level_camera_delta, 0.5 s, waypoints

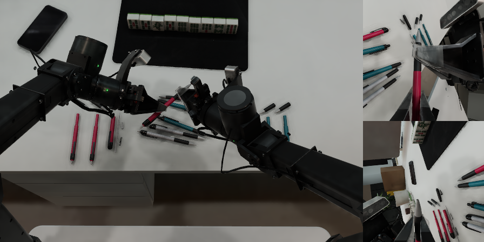R 5 711 348, -63 42 65, 29 91 -30, 10. L -44 710 316, 87 49 -7, 42 -81 -41, 9. Camera 850, 0 93 37, 100 0 0

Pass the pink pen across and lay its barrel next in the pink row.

R499499500500499501513 L501499500499501499491
